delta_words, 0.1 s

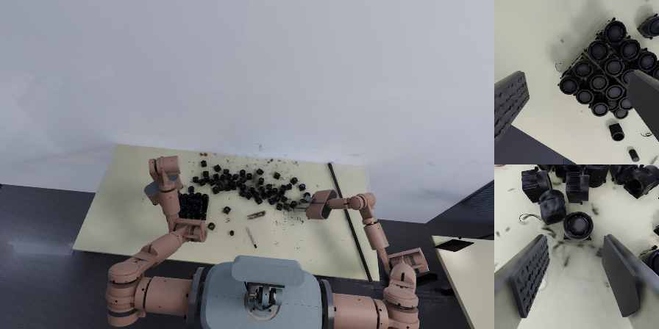R 285 1348 572, -53 79 30, 49 0 87, 43. L -336 1253 555, -2 100 3, 79 -1 62, 82. Camera 1396, 1 86 51, 100 -1 0

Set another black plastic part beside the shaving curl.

R left 3 up 1 away 1 tipaway 0 open 1 L tipaway 0
